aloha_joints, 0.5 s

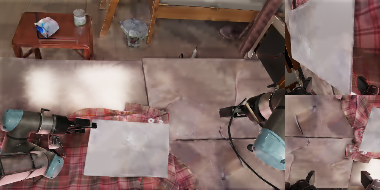R joints 46 -126 111 -95 -71 -42, 376 -422 417, 47 1 -88, -3 100 0, 87. L joints 62 -66 127 -197 -129 -39, 494 56 141, 19 -82 -53, 22 57 -79, 87. Camera -7 1 993, 62 -17 -77, -10 -99 13
[1.075, -1.152, 2.215, -3.442, -2.258, -0.674, 0.99, 0.798, -2.206, 1.937, -1.665, -1.231, -0.735, 1.00]

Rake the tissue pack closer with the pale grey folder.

[1.059, -1.137, 2.218, -3.448, -2.234, -0.672, 1.00, 0.798, -2.206, 1.937, -1.665, -1.231, -0.735, 1.00]
